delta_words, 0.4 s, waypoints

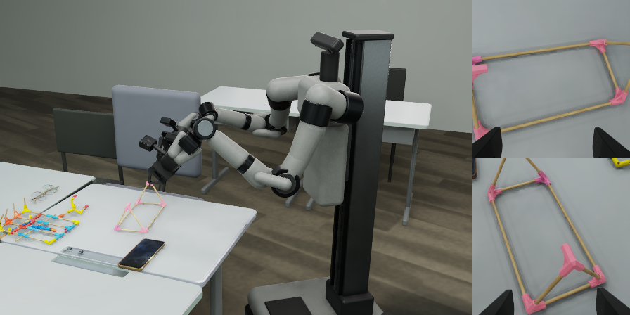R -258 666 1830, -44 50 -74, -86 0 51, 45. L -256 647 1594, -57 67 48, 43 -25 87, 49. Base. Camera 832, 0 34 94, 100 0 0

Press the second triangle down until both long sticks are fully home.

done
